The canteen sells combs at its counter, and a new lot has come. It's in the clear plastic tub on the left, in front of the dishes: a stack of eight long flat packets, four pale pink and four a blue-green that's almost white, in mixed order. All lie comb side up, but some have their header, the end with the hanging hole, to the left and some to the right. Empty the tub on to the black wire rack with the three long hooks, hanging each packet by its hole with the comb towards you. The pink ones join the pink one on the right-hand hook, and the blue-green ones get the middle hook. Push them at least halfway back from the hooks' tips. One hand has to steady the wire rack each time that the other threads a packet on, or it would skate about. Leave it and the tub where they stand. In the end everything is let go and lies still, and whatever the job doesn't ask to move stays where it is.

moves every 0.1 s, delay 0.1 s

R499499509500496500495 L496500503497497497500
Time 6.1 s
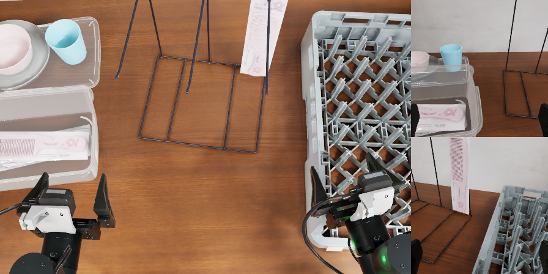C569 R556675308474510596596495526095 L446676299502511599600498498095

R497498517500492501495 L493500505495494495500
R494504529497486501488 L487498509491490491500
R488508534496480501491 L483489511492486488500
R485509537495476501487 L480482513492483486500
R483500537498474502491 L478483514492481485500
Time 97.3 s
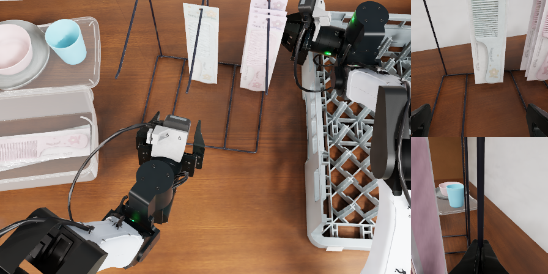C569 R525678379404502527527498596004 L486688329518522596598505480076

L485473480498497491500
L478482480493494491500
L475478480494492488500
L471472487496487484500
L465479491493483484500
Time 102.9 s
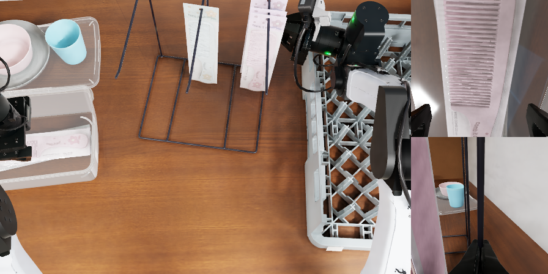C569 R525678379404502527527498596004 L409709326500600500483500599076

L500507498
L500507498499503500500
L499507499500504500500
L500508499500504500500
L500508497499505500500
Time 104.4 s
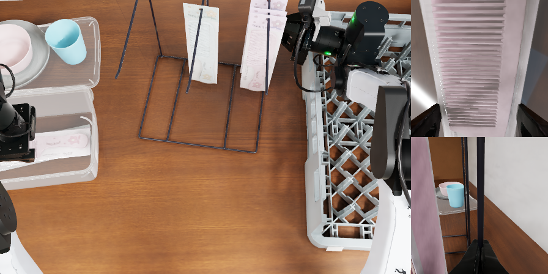C569 R525678379404502527527498596004 L409714325500600500488500599061

L500499500500500501460
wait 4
L500497500
L500494500
L500488500
L499481502
L498467506
L496453515504500501490
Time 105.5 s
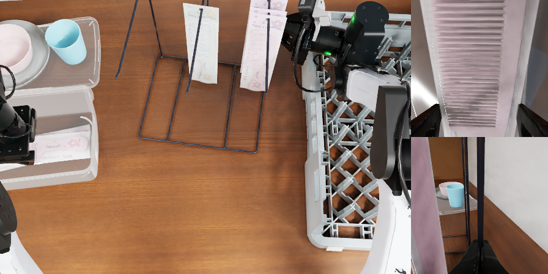C569 R525678379404502527527498596004 L410713323501600496488504599061

L495437518506500501490
L497429513507500502490
L504428504511505504490
L510429498514509507490
L516440492516514509490
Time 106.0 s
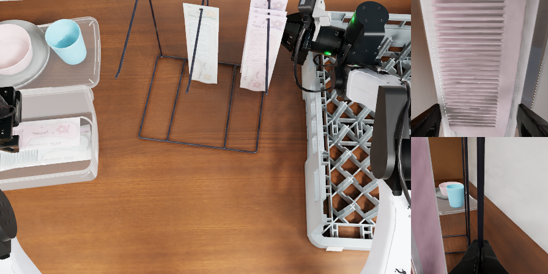C569 R525678379404502527527498596004 L409694324499600497489503599061

L520454487515518511490
L524471483513520511490
L523479483512521512490
L522480483512521512490
L522479483513521512490
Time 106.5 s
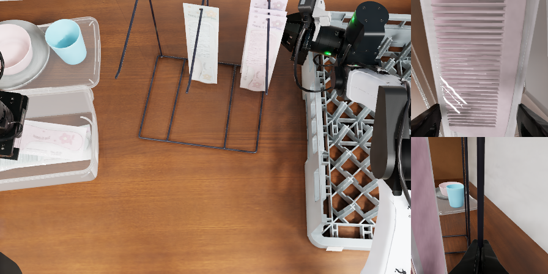C569 R525678379404502527527498596004 L416680317487598517512484598061

L523480484513521512490
L524481484513521512490
L527483485513521513490
L528484485513521513490
L531486486512521513490
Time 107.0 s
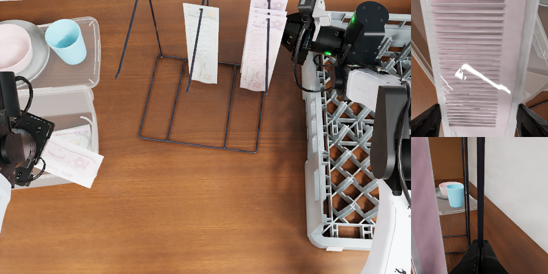C569 R525678379404502527527498596004 L426675311479590539540472587061

L532487487512520513490
L536489488512519513490
L538491489513518512490
L539493491513517512490
L539495492512515511490
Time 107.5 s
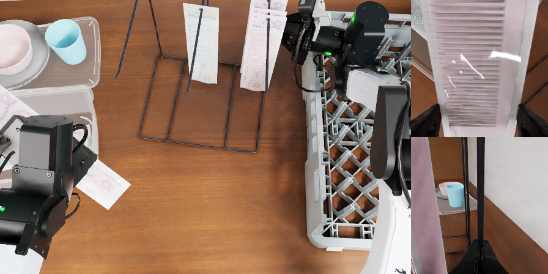C569 R525678379404502527527498596004 L443672306480578559568468566061

L530496494509510509490
L529496496509508508490
L533496497511508508490
L536497497511508507490
L535498497511508507490
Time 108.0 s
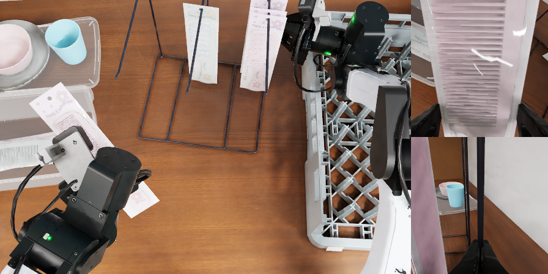C569 R525678379404502527527498596004 L459673304484568571584472546061

L535499498511507507490
L535500497510507507490
L536500497510508508490
L537499497510508508490
L536500497510509508490
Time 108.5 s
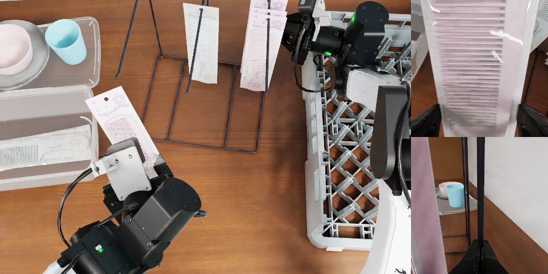C569 R525678379404502527527498596004 L477675303491557581593476528061

L536500496510509508490
L537501495510510510490
L537501495509511510490
L537502496509511511490
L538502495509512511490
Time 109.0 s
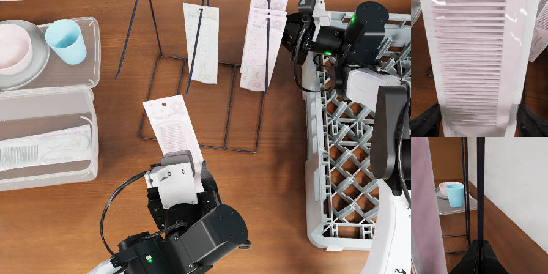C569 R525678379404502527527498596004 L494676303499546589597480511061

L538503495509512512490
L539504494509512513490
L540504494509513514490
L539504494508513514490
L525501495506509511490
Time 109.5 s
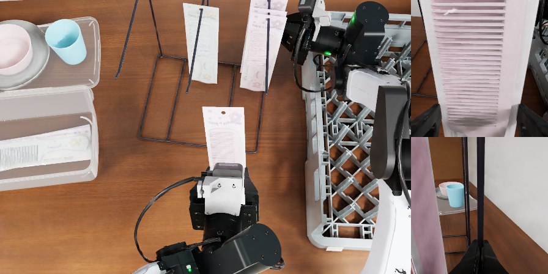C569 R525678379404502527527498596004 L511678302510535593599490493061

L520501504504507509490
L519498511504505506490
L519500514503505505490
L517498512502505503490
L514494513501504501490
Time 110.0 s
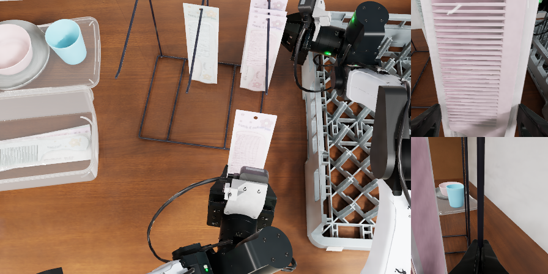C569 R525678379404502527527498596004 L517681304513532594599501486061

L513492513501504499490
L512492514500503498490
L512493513500503498490
L513493512500503497490
L513493511500503497490
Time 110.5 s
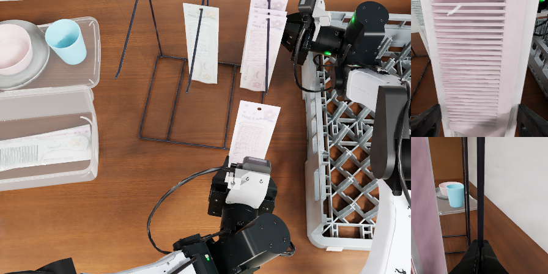C569 R525678379404502527527498596004 L517682308513531594599504485061

L512492511500503497490
L512491509500503497490
L512490507501503496490
L512490505501503496490
L511491504500502497490
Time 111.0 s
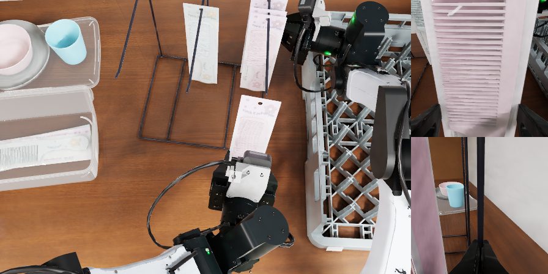C569 R525678379404502527527498596004 L518683311514531594599504484061

L510492504500502497490
L510492504500502497490
L508494503500502497490
L505496502
L503498501
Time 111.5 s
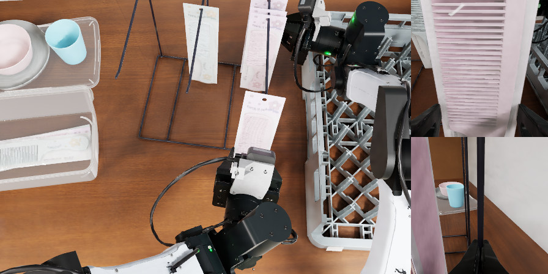C569 R525678379404502527527498596004 L520681312516531594599502483061

L502499500
hold
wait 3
L500500501
L500500503
L500501504
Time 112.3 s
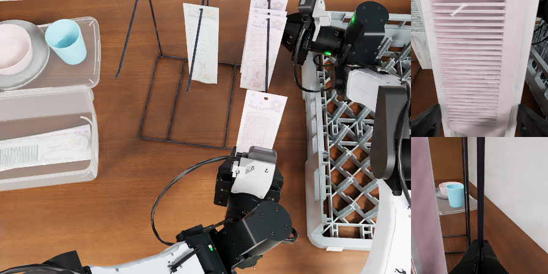C569 R525678379404502527527498596004 L521681312517531594598501482061

L500502504
L500502503
hold
hold
hold
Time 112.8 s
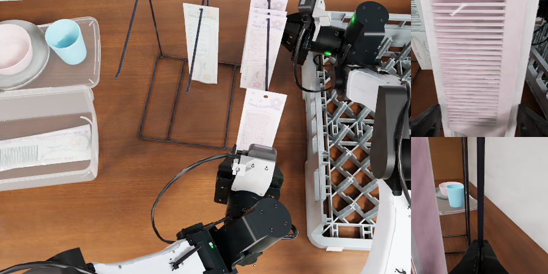C569 R525678379404502527527498596004 L521681313517531594598501482061

hold
L500501502
L501502504
L501503506
L501503506
L501503505
L501502505
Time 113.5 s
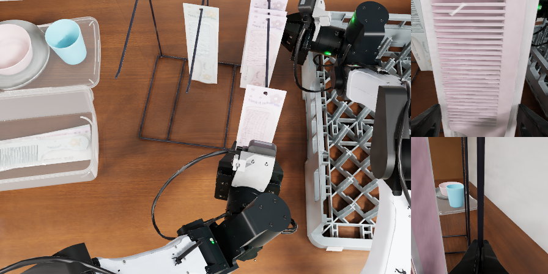C569 R525678379404502527527498596004 L521682315516531594598501483061

L501502503
hold
hold
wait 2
L501501502
L501503505
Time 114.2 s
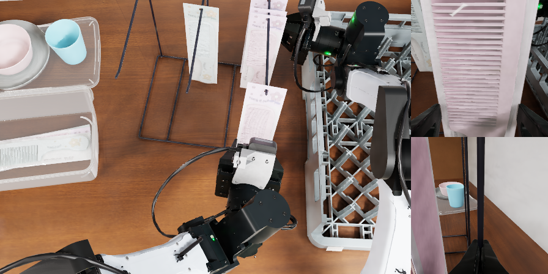C569 R525678379404502527527498596004 L521682316517531594598501482061

L501504507
L501505508
L501504510501500501490
L502503512502500500490
L502503514503500501490
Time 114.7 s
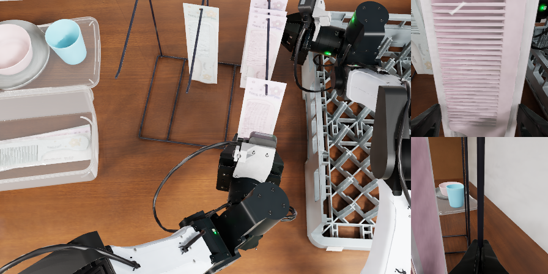C569 R525678379404502527527498596004 L522684320516529594599500483061

L502504515503501501490
L502504518504501501490
L502504520505501501490
L502505523505501502490
L502505525506500502490
